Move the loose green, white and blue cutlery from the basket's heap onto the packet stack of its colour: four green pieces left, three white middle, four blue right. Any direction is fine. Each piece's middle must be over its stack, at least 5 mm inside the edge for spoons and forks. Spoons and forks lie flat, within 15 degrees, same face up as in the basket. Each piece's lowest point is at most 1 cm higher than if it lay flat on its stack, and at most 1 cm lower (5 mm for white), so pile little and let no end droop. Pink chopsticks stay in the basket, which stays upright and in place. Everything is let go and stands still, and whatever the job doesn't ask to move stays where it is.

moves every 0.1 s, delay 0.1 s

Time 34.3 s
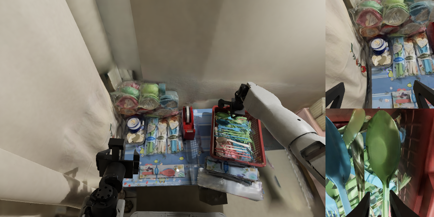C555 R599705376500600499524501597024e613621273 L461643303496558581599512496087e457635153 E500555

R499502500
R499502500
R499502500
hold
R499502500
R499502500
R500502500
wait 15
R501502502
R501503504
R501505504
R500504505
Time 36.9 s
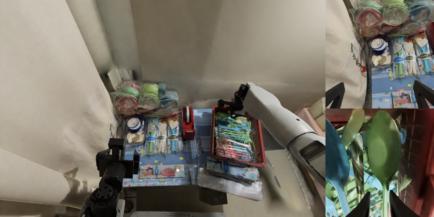C555 R599706376500600499523501597024e612621274 L461643303496558581599512496087e457635153 E500555

R500504504
R501506502
R501506501
R501507500
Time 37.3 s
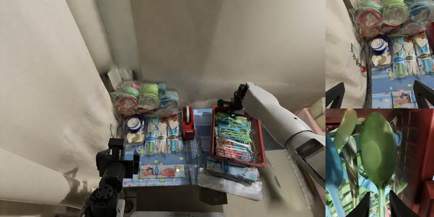C555 R599708377500600499523501597024e610621275 L461643303496558581599512496087e457635153 E500555

R500506501
R500505501
R500505500
R500504500
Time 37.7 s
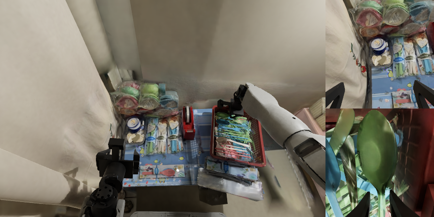C555 R599709378500600499523501597024e609621276 L461643303496558581599512496087e457635153 E500555

R500503500501500500476
R500503501501500500476
R501503501500500500483
R501502500499500500483
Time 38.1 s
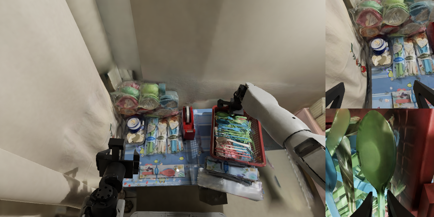C555 R599709378500600500523500597018e609621276 L461643303496558581599512496087e457635153 E500555

R500502499500500500483
R500502499
R501502500
R500503499
R501503499
R501502500
R501502500
R500502500
R500502499
R500502499
R499503500
R500503500
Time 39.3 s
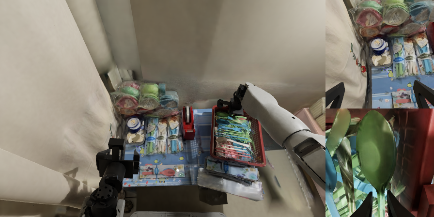C555 R599709379500600500523500597018e609621276 L461643303496558581599512496087e457635153 E500555

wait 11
R500493500
R500485500
R499472500
R501463500499500501490
R491456497500495501490
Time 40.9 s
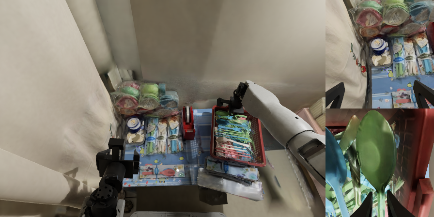C555 R597703378500600500522500598018e612620274 L461643303496558581599512496087e457635153 E500555

R481454495501490500490
R469467494501487500490
R466484492500486500490
R465494491499487500490
